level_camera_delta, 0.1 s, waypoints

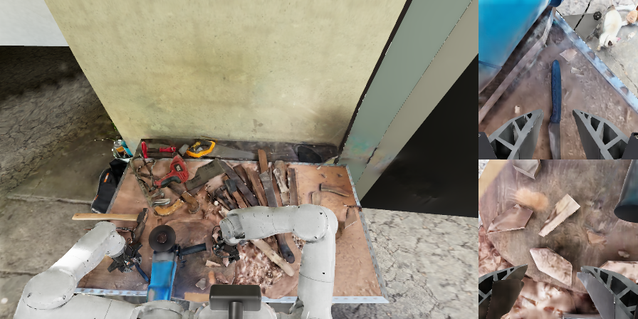R -48 1094 363, -18 98 -11, -54 0 84, 62. L -452 1117 316, 15 98 -14, -69 0 -72, 32. Camera 1174, 1 77 64, 100 -1 0

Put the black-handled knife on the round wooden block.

R500501500500500500501 L500499499500500500501
